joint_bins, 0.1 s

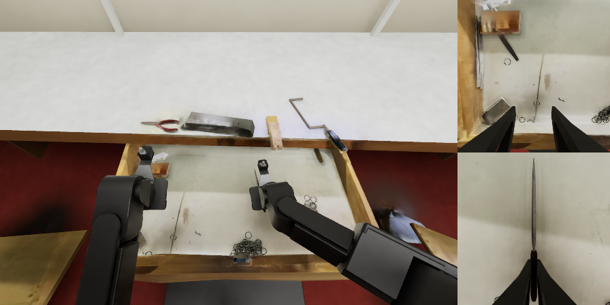R joints -11 18 59 -87 -32 -44 57, 420 -85 58, 26 5 -97, 16 -99 -1, 7. L joints -13 -4 -1 118 3 3 -89, 383 213 196, 26 0 -96, 0 -100 0, 41. Torso joints 47. Base. Camera 219 24 710, 49 0 -87, 0 -100 0

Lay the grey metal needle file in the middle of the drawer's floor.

128 122 129 133 129 127 127 0 128 128 128 128 128 128 128 103 128 128 128 128
